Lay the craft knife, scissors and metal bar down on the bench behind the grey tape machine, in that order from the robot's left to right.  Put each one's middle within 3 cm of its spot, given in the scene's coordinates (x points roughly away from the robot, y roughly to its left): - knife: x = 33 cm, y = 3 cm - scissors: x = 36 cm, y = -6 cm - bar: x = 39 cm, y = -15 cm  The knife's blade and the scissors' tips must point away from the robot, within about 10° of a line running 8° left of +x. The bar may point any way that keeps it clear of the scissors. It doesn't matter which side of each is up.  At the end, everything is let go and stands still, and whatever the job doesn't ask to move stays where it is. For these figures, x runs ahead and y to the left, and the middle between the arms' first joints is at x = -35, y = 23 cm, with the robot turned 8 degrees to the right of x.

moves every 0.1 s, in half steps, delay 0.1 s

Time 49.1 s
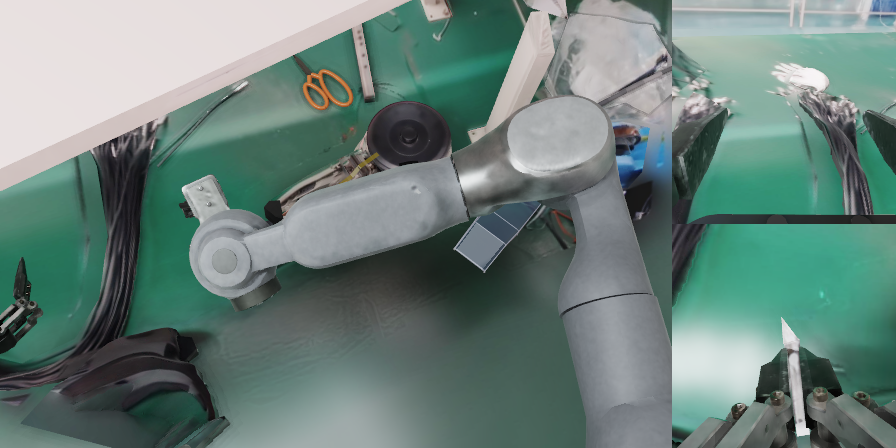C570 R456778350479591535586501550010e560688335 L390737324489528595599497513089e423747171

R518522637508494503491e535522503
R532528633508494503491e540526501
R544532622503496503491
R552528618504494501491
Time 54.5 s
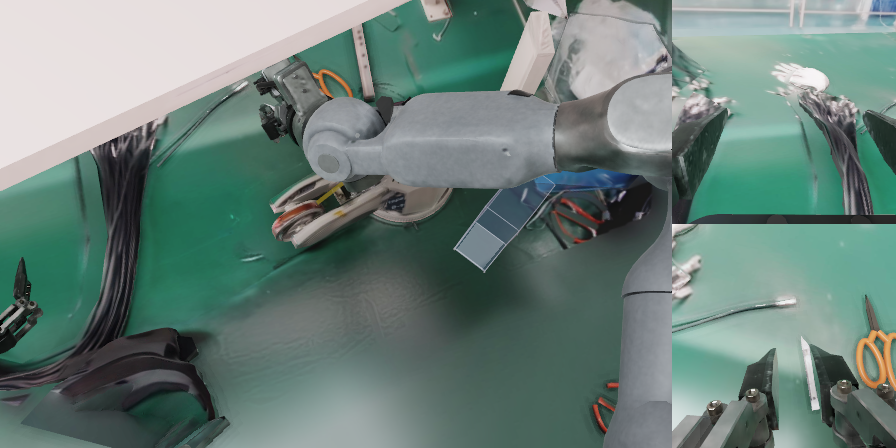C570 R474770397463575556579494560024e582675334 L390737324489528595599497513089e423747171

done
